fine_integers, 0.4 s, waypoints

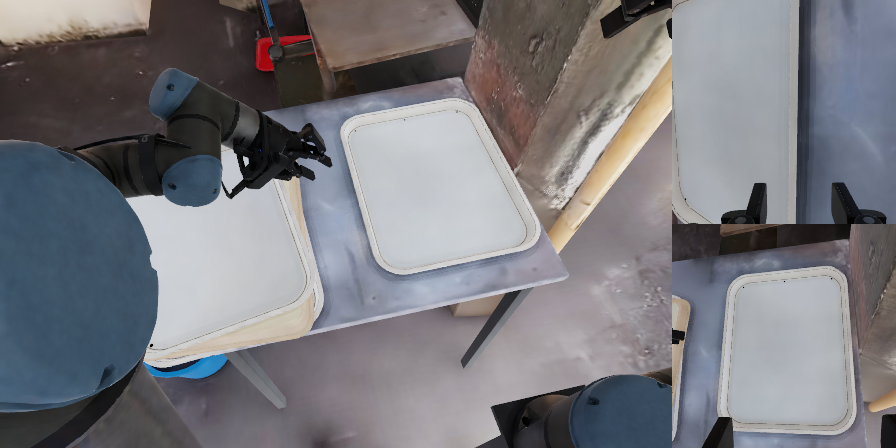R 349 -388 468, 50 19 -85, 4 -98 -20, 88. L 541 -33 146, 7 -63 -77, 3 78 -63, 43. Camera -2 -2 723, 57 -6 -82, -19 -98 -7
34943,-38832,46790,-28415,202,-7596,8760,54101,-3265,14617,125,28901,-10259,4341

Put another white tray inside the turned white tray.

34942,-38830,46788,-28411,205,-7587,8760,51578,9821,23740,-942,28246,-11062,4331
